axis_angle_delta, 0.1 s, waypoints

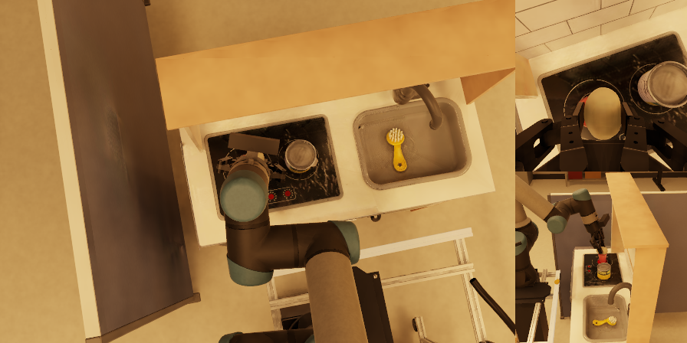R 401 71 164, 32 -11 -94, -33 -94 0, 40. Camera 212 96 1415, 14 -2 -99, -18 -98 0

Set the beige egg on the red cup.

position: 0.4 1.5 -1.0; rotation: -0.72 -0.59 -0.36 0.5; gripper: 6.6
